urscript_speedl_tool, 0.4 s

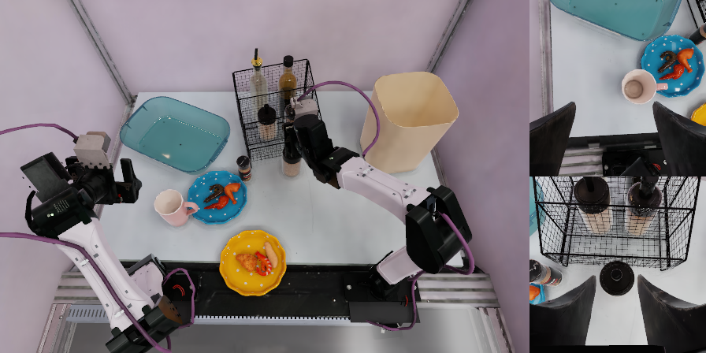R 60 744 575, -24 43 87, 97 1 26, 46. L -373 654 387, 7 58 81, 100 -1 -9, 86. Camera 943, -3 86 52, 100 4 0

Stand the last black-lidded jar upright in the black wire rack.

speedl(in_tool([-0.029, -0.001, 0.001, -0.01, -0.02, -0.02]), a=5) # right
rq_move(122) # right
speedl(in_tool([0.000, 0.000, 0.000, 0.00, 0.00, 0.00]), a=5) # left
rq_move(0) # left
